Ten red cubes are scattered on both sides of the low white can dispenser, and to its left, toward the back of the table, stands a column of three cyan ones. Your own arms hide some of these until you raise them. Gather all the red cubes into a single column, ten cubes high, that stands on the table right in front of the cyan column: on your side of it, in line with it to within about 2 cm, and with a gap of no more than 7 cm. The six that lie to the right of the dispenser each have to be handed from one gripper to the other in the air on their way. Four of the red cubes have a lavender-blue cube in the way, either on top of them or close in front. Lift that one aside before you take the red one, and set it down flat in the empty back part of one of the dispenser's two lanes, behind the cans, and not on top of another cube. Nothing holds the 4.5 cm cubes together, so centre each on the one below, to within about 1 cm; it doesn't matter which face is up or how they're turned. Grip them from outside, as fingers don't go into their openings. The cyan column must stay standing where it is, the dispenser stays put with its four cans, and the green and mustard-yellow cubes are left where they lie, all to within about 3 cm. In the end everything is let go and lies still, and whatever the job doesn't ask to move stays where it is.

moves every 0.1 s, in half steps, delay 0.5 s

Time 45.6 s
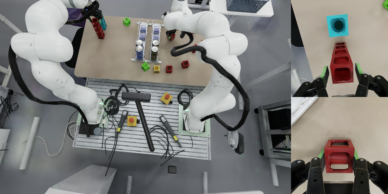C574 R556757456499600500571501570045e589643351 L410723457500600502600500492068e399629339

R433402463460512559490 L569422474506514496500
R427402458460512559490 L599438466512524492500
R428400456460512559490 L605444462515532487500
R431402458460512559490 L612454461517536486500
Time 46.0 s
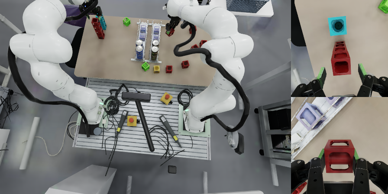C574 R548736449479597486572525564045e592640347 L410714457501600503600500492074e399629337

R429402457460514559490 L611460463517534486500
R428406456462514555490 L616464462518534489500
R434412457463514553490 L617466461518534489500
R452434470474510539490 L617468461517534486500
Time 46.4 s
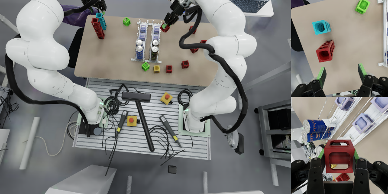C574 R534715441439570463556571543045e598642351 L426698452505599509597497478074e398627329

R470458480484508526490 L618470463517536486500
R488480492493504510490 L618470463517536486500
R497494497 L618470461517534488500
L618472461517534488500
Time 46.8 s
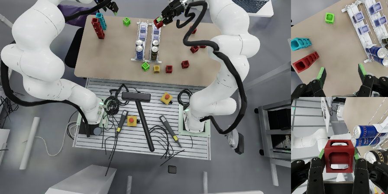C574 R520695432415527455523596514045e602643351 L451688444518597519588493452074e396626320

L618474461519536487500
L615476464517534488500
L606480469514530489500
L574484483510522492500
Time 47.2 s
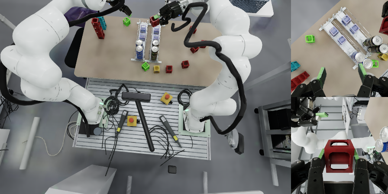C574 R515687428410508457508600503045e602641349 L476681436533591524571493430074e395625316

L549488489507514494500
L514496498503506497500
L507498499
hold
